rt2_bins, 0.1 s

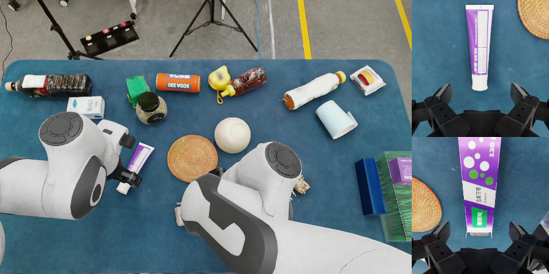R 332 -50 93, -7 33 -94, -98 -20 1, 85. L 410 201 93, 0 0 -100, -39 -92 0, 85. Camera 221 -29 835, 38 -1 -93, -2 -100 0

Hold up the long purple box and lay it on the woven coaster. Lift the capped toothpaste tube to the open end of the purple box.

0 128 129 126 128 128 128 0 127 128 127 128 128 128 7
